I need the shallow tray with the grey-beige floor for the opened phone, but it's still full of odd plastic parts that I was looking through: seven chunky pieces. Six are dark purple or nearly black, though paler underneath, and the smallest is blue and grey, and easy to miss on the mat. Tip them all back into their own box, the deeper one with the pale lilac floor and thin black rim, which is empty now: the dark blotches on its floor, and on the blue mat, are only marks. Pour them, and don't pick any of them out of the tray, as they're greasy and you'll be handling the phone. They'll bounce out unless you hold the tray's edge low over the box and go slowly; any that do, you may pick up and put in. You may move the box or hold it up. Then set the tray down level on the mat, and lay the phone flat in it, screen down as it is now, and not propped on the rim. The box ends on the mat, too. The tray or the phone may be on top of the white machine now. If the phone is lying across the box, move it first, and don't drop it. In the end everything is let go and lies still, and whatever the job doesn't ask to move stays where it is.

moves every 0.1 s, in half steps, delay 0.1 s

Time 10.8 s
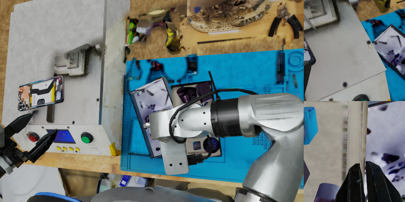C565 R441664256476597494404476488003e499616258 L383619261540559571589494455082e370612195

R435478502500486506498
R435482502498488507498
R434480503498488507498
R435480502499490509498
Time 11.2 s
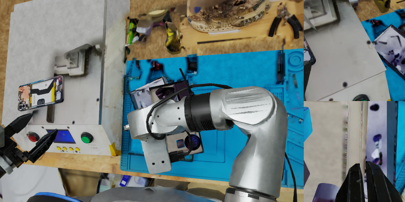C565 R430662255473596491406472479003e489614261 L383619261540559571589494455082e370612195

R445480506500494506498
R453482505500494506498
R457482504500494506498
R466482505500496506498
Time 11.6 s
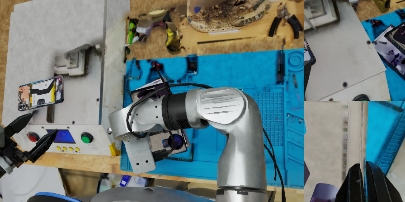C565 R420661254471595489409469473003e480614262 L383619261540559571589494455082e370612195

R470482506
R476484504
R478484503499498504498
R478484503
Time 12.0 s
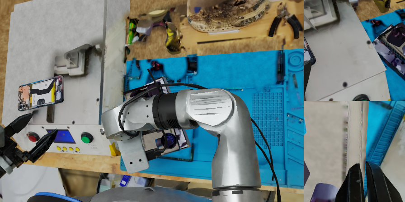C565 R416661254470595488410468471003e476613261 L383619261540559571589494455082e370612195

R478484503
R478484503499498504498
R482484502
R488484502
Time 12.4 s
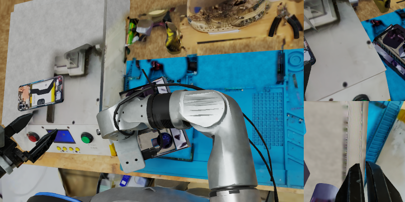C565 R414661254470595488410468470003e474613261 L383619261540559571589494455082e370612195

R492484503
R492484503
R492484503
R492484503
R494490502
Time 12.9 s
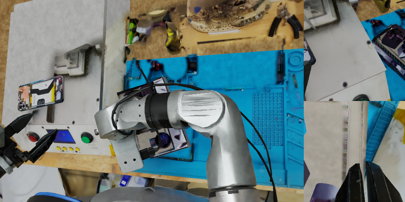C565 R413660254469594487411467470003e474613261 L383619261540559571589494455082e370612195

R496494501
hold
hold
hold
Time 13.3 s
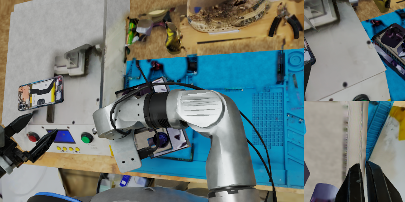C565 R413659255468594487411466470003e474612261 L383619261540559571589494455082e370612195

hold
R500500500499500503498
R500498500498500507498
R498496501494500515498
R496496501494498519498
R494494502492498521498
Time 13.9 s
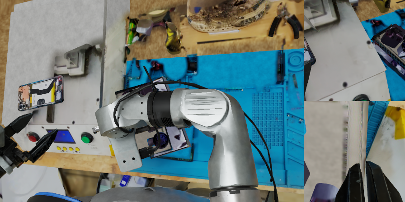C565 R412658255464592485412461472003e475613261 L383619261540559571589494455082e370612195

R494492502493498523498
R496492499494498525498
R497490499494498525498
R497488499494498527498
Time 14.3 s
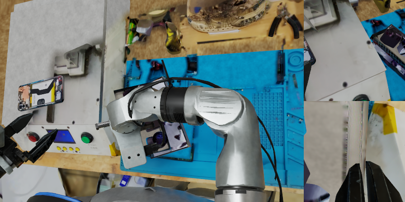C565 R412657255452585481419448474003e480615261 L383619261540559571589494455082e370612195

R499486498492498528498
R499486498492498528498
R499484496493498530498
R499482496491498530498
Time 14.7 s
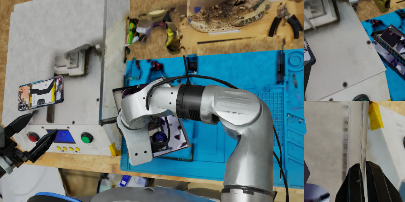C565 R412655256437574476430433478003e486619260 L383619261540559571589494455082e370612195

R499482496491498530498
R498482494492498532498
R499484498492498532498
R499484498492498532498
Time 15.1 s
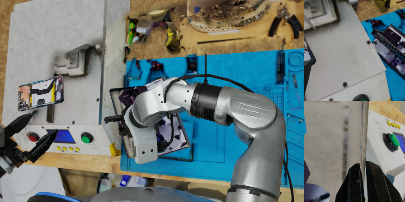C565 R411652255426561473442421482003e490622259 L383619261540559571589494455082e370612195

R499484498490498533498
R501488497491500530498
R501490497491500530498
R501490496493498530498
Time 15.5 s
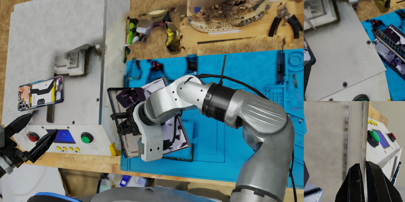C565 R411649255414542470460409487003e493626256 L383619261540559571589494455082e370612195

R501492496492498528498
R503494497492498528498
R503494497490498528498e499528484
R507496496492498526498
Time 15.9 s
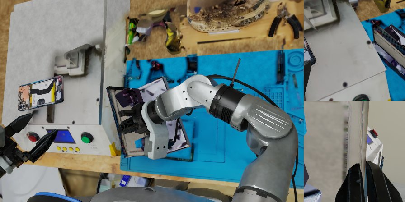C565 R412649256409528469473404491003e494629254 L383619261540559571589494455082e370612195

R509496497492498526498
R512496498492498526498
R512498498492498526498
R515498495492496526498
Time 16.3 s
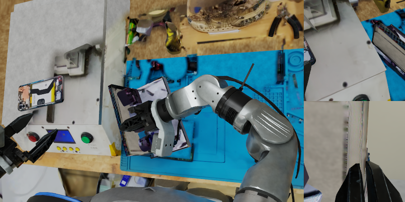C565 R414648257406510469491400497003e494633252 L383619261540559571589494455082e370612195

R518498496492496526498
R520498498490498527498
R520498498490498528498
R522496497492496528498
